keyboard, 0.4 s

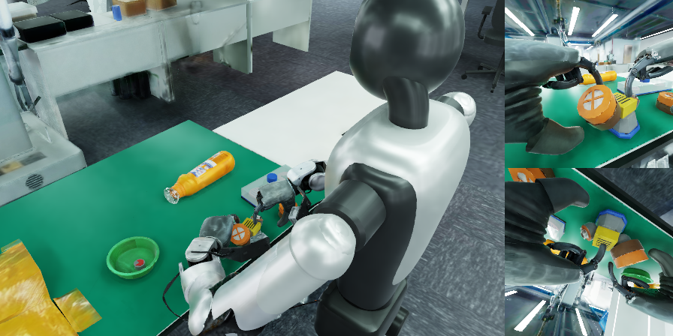R 53 808 851, -29 93 -23, -92 -33 -19, 67, tips 40 98 121, 39 158 138, 23 110 67, 1 114 69, -21 114 67. L -40 805 794, 31 81 50, 19 46 -87, 72, tips 66 -86 135, 75 -152 141, 47 -101 73, 25 -111 71, 5 -114 70. Camera 886, 0 58 81, 100 0 0

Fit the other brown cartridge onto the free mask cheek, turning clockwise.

R> r19 s1 x1 L> a7 r17 s9 z5
